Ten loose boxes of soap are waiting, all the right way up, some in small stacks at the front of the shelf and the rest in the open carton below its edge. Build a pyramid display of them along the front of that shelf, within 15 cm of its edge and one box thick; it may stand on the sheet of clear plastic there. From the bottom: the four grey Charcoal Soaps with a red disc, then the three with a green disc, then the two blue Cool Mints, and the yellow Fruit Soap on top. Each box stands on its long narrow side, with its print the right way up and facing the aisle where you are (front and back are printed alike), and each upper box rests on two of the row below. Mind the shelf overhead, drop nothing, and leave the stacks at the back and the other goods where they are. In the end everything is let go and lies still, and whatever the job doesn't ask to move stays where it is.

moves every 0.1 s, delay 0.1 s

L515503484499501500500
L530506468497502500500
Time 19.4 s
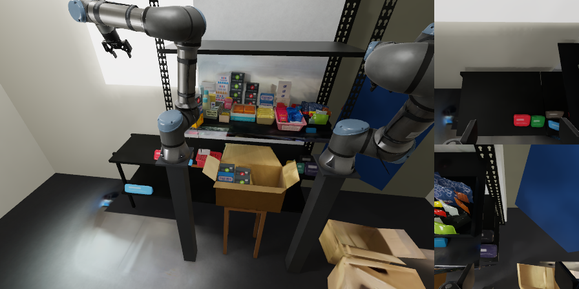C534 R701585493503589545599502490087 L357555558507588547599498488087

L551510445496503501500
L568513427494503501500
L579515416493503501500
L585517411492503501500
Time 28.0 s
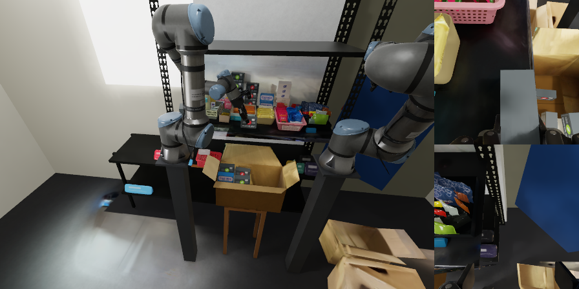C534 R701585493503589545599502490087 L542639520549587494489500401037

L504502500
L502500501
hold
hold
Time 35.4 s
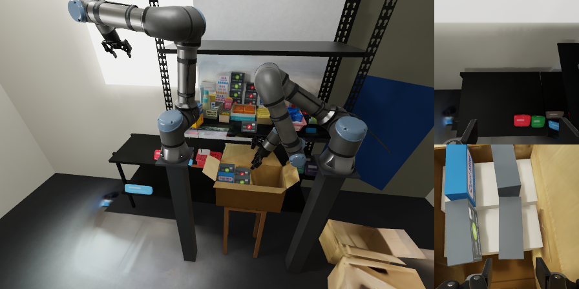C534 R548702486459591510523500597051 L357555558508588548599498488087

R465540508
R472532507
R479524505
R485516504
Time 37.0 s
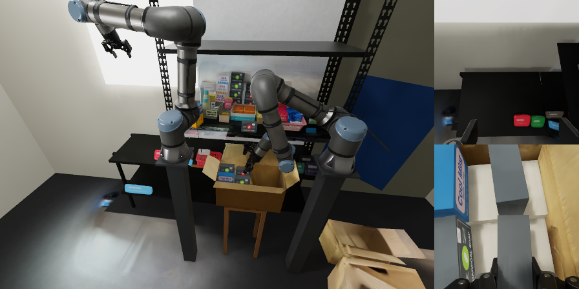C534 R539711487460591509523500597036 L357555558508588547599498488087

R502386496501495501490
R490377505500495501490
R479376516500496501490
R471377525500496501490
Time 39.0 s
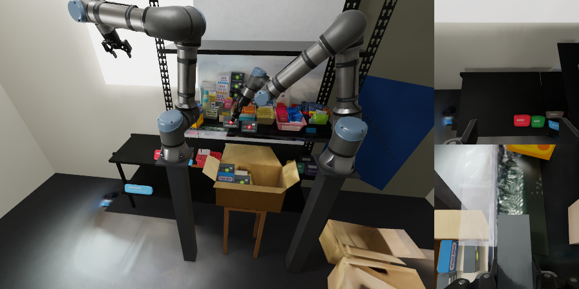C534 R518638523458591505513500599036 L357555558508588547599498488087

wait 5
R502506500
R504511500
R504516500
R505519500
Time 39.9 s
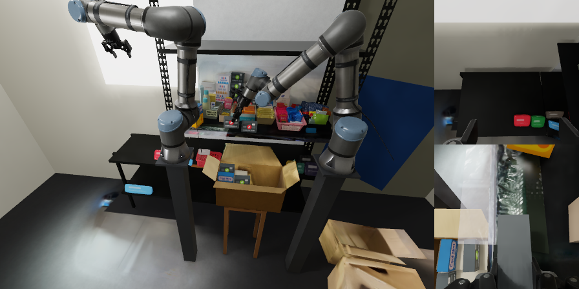C534 R518639523458591506513500599036 L357555558508588547599498488087

R503517500
R502515500
R501511500
R501507500
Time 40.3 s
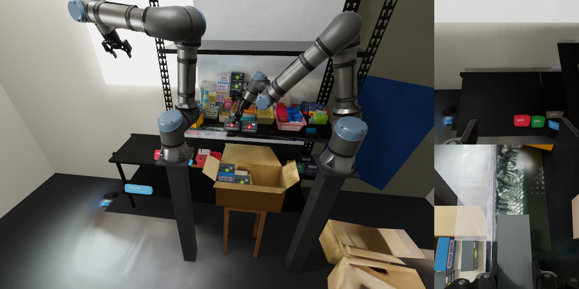C534 R519643523458591506513500599036 L357555558508588547599498488087

R500504500500500500524
R500503500500500500524
R500502500500500500524
R500501500500500500524
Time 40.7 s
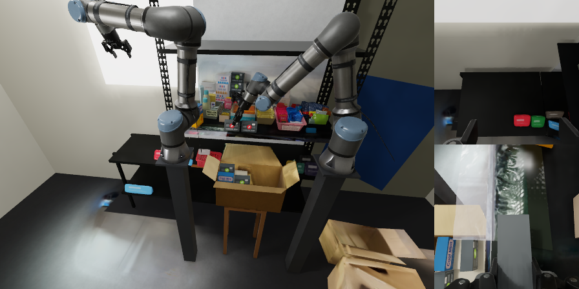C534 R519644523458591506513500599036 L357555558508588547599498488087

R500501500500500500523
R500501499500500500507
hold
hold
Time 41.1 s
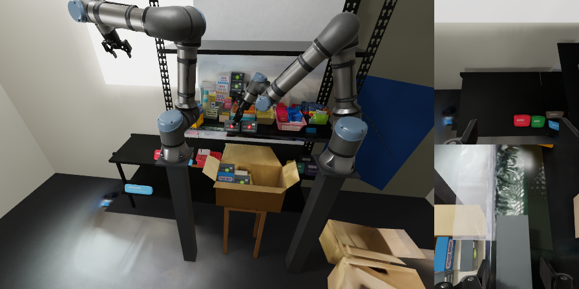C534 R519644522458591506513500599060 L357555558508588547599498488087

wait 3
R509480499
R518460497
R523450495
R526447493500501499500
R525464474500509498500
R523483456500516497500
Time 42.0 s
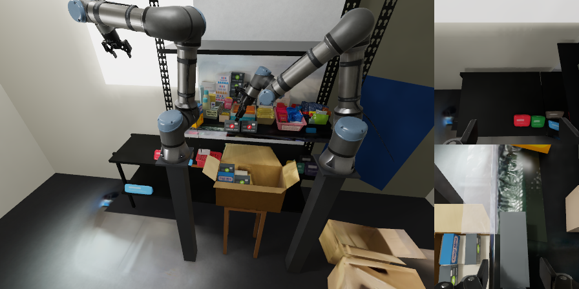C534 R524635521458591506513500599060 L357555558508588547599498488087

R526508437500526496500
R529527424499533495500
R535553425498539495500
R541573430497543494500
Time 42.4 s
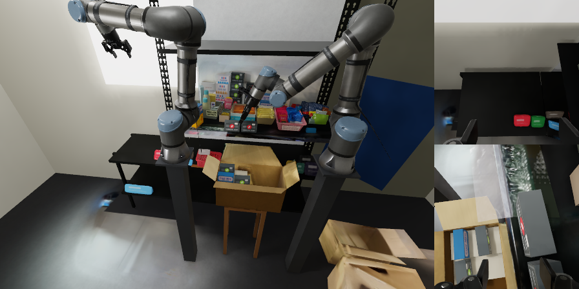C534 R530635508464592512531500595060 L357555558508588547599498488087

R545590440496544493500
R547600449495544493500
R548606457494544493500
R548608461494543494500
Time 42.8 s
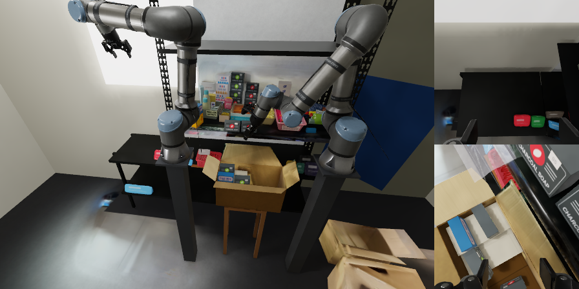C534 R540655492475595520563500578060 L357555558508588547599498488087

R549609464493544494500
R549610464493544495500
R549610464492544495500
R549610464492544496500
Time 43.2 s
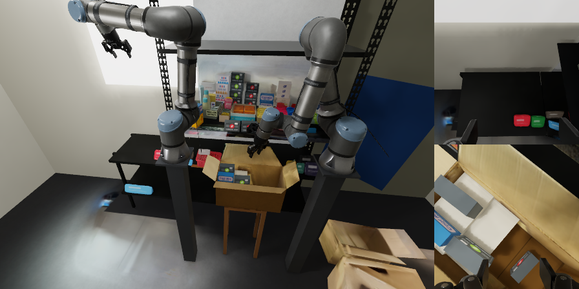C534 R551682483488597521587500550060 L357555558508588547599498488087

R548611464492544497500
R547611464492543498500
R540608466493541499500
R533605468494539500500
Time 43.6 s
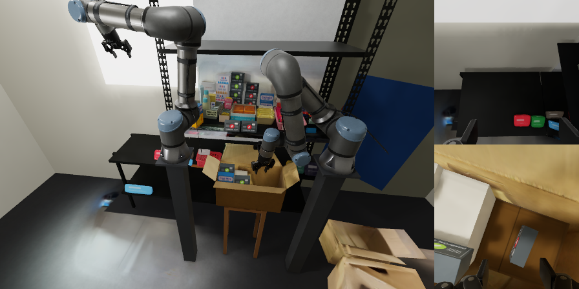C534 R563709474498599517599500516060 L357555558508588547599498488087

R522588475495532500500
R513572481497525501500
R506552489498517501500
R502536495499510500500
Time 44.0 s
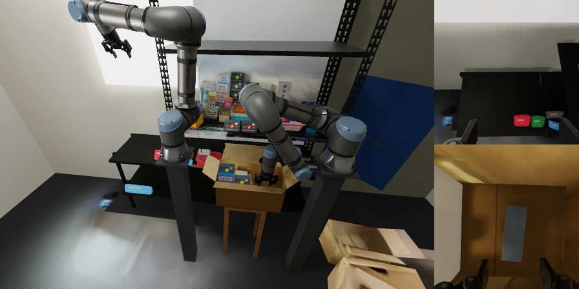C534 R569730468502599513599500488060 L357555558508588547599498488087

R500523498499506500500
R500513500
R500507500
R500504501
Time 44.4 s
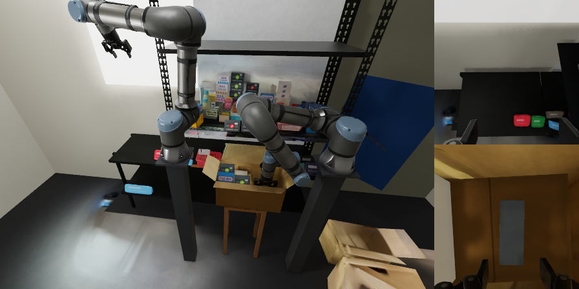C534 R569737467503599512598500481060 L357555558508588547599498488087

R500502501
hold
hold
hold
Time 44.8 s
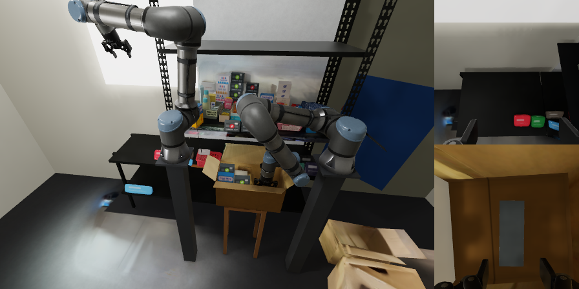C534 R569738467503599512598500480060 L357555558508588547599498488087

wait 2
R502519508500501500500
R504538516500502500500
R505545520
R505547521
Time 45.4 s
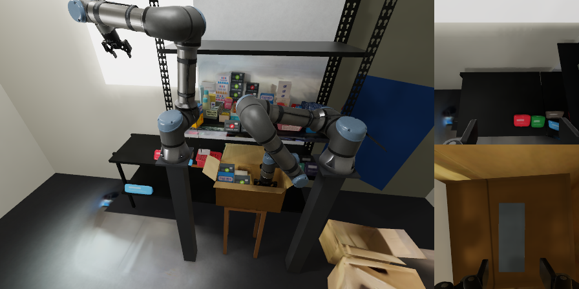C534 R569742468503599512598499480060 L357555558508588547599498488087

R504537517
R502527512
R501519509
R501514506
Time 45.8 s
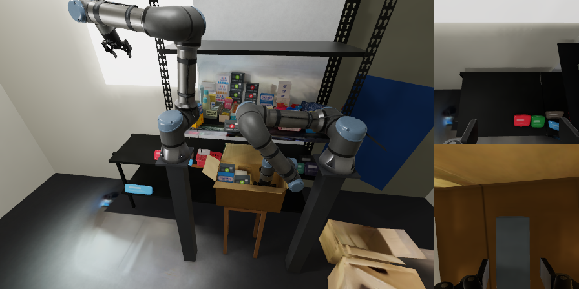C534 R570751473503599511598499479060 L357555558508588547599498488087

R500508504500499500460
R500504503500499500460
R500502502500500500460
hold
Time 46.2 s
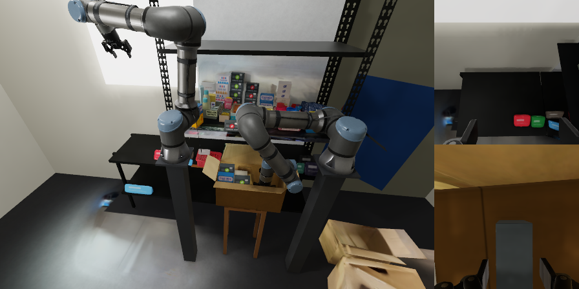C534 R571754474503599511598499479055 L357555558508588548599498488087

R500500500500500500460
R500500500501500500464
R500500500501500500464
R499481501501498500464
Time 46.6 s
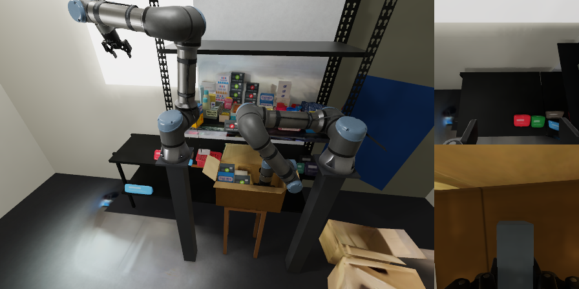C534 R571754474503599511598499479036 L357555558508588548599498488087

R498461501500496500490
R494434504500489501490
R489412506500483501490
R483401508500479501490
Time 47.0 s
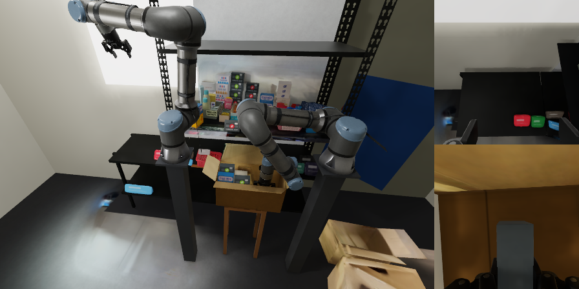C534 R570746474503599512598499483036 L357555558508588548599498488087

R477396509500476500490
R470394511500474500490
R464392512501473500490
R459394513501473501490
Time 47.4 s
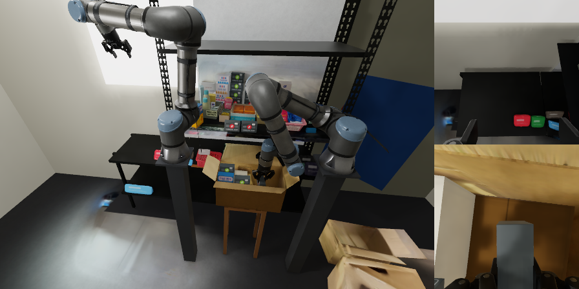C534 R564722476500599512600500502036 L357555558508588548599498488087

R456396514501473501490
R455397515500473501490
R454398517500473501490
R451398519500472501490
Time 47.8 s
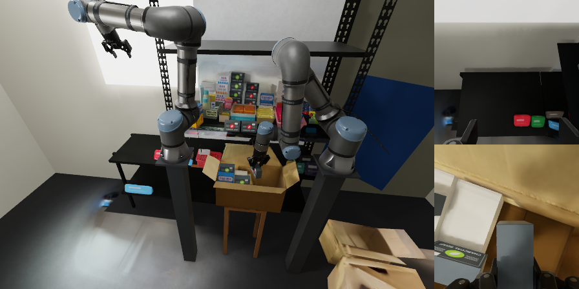C534 R554698480497599512597500524036 L357555558508588548599498488087

R450397521500472501490
R447398525500471501490
R446399527500471501490
R442402531500470501490
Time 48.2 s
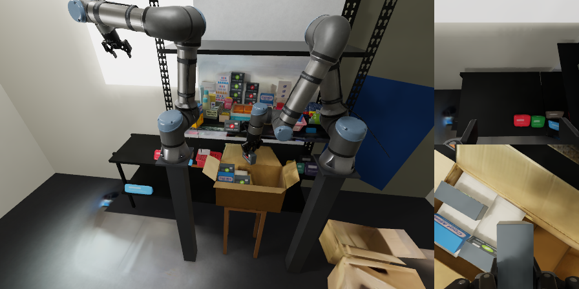C534 R541674485494599511589500546036 L357555558508588548599498488087

R439405533500470501490
R440418533500472500490
R441431533500474500490
R441445532500476500490
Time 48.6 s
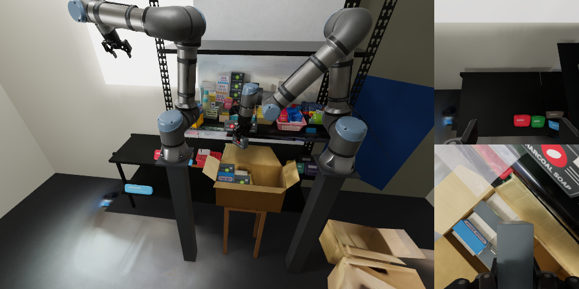C534 R527652492491599509575501566036 L357555558508588548599498488087

R441456532500478500490
R429464539500475500490
R417469547500472500490
R416478554500469500490
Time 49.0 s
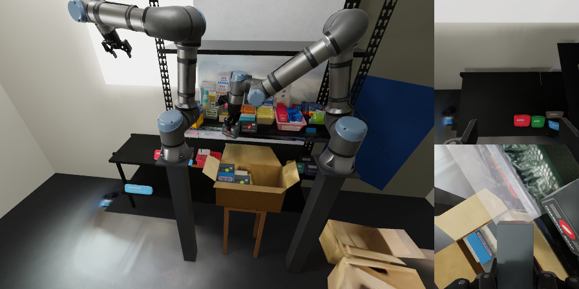C534 R512641500490599507560500580036 L357555558508588548599498488087

R419486559500467500490
R438495561500466499490
R456501561500466499490
R476505553500471499490
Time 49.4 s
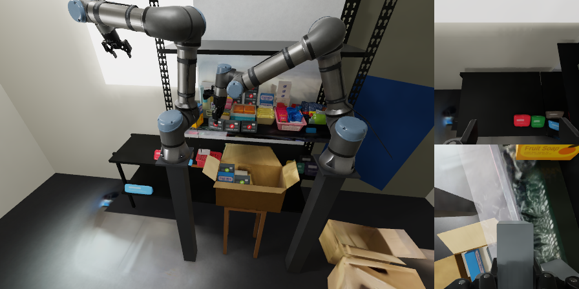C534 R492637513489599504537500593036 L357555558508588548599498488087

R491507545500475499490
R501508531500483500490
R506508519500489500490
R506506510500494500490
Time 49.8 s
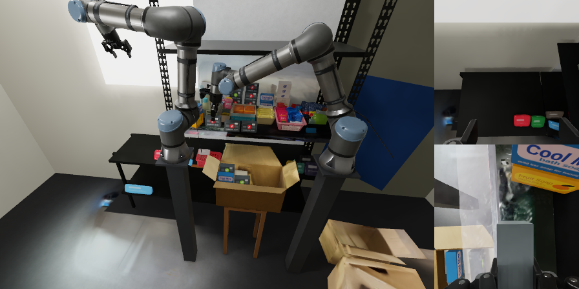C534 R489638524489599502516500599036 L357555558508588548599498488087

R504503505500497500490
R503502502
R502502501
hold
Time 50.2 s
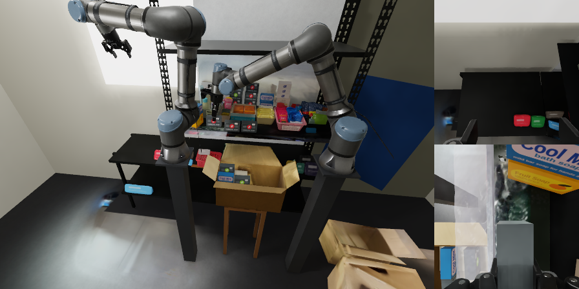C534 R489639526489599501513500599036 L357555558508588548599498488087

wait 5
R502505500
R504511499
R505516499
R505518499
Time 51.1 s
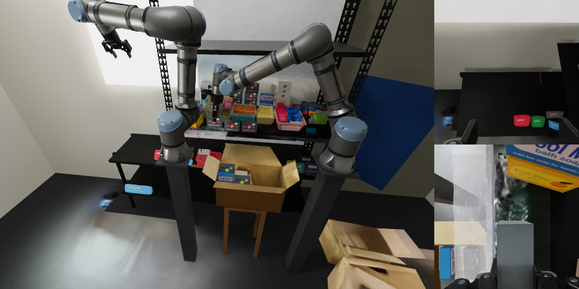C534 R490641526489599501513500599036 L357555558508588548599498488087

R504516500
R502514500
R501509500
R500506500
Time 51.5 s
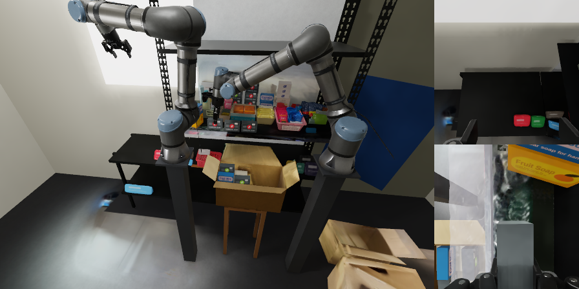C534 R491644526489599501513500599036 L357555558508588548599498488087

R500504500500500500524
R500502500500500500524
R500501500500500500524
R500500500500500500524
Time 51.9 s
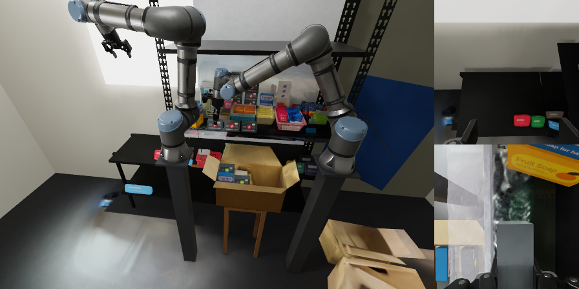C534 R491646526489599501513500599036 L357555558508588548599498488087

R500500500500500500523
R500500500500500500508
hold
hold
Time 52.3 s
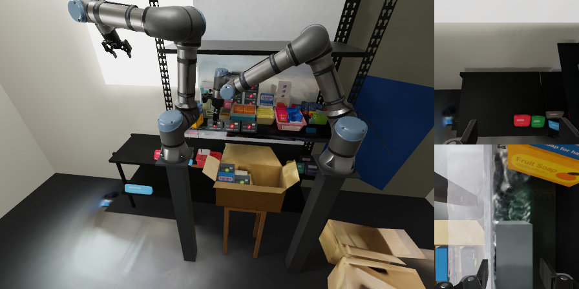C534 R491646526489599501513500599060 L357555558508588548599498488087

R515485498
R531471495
R541460493
R546453491
R538465474501500504500
R529478457502500507500
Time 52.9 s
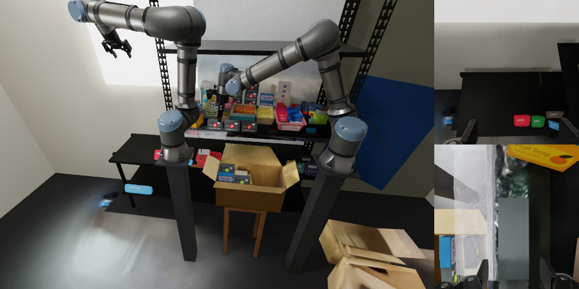C534 R500638525489599501513500599060 L357555558508588548599498488087

R523497434503500511492
R520512417503500515492
R520533421503499516492
R520551430503499516490
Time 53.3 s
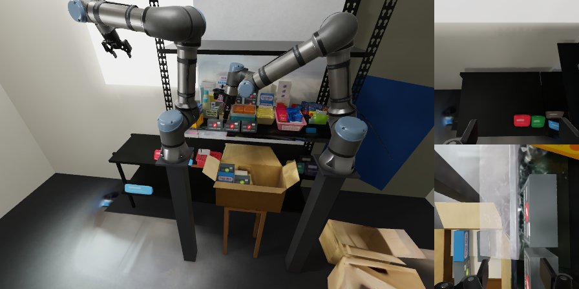C534 R506636511481598503513499599058 L357555558508588548599498488087

R522573442502499515500
R524590451502499515500
R526602457502499514500
R527607460502499514500
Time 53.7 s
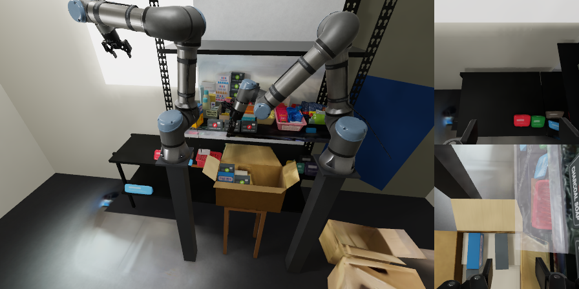C534 R511653496469595505512499599050 L357555558508588548599498488087

R527606468502499514500
R526604474501499514500
R523588491501498512500
R520572505500498511500
